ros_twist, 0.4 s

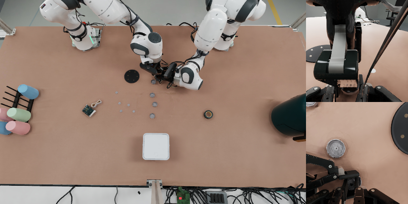R 253 20 23, 0 -1 -100, -49 -87 1, 17. L 252 18 14, -46 -82 -35, -87 49 0, 36. Camera 855 22 1061, -33 -1 -94, -1 100 -1

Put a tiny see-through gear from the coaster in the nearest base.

right_twist: {linear: {x: -0.003, y: -0.005, z: 0.005}, angular: {x: 0.00, y: 0.00, z: 0.00}}
right_gripper: {position: 0.032}
left_twist: {linear: {x: 0.001, y: 0.000, z: 0.000}, angular: {x: 0.00, y: 0.00, z: 0.00}}
left_gripper: {position: 0.000}
